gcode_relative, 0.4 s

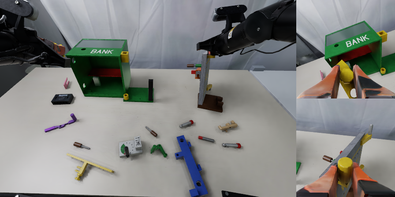R 446 -247 273, 79 -1 -61, 3 -100 6, 20. L 343 238 326, 91 -9 -40, -23 -92 -31, 18. Camera -14 -12 481, 72 0 -70, 0 -100 0

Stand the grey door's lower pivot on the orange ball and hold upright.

T1 G91 G1 X0.1 Y-0.7 Z-0.3 A0.0 B0.0 C0.0 S0.0
T2 G91 G1 X39.3 Y-9.9 Z-33.5 A8.5 B-1.6 C-6.7 S0.0
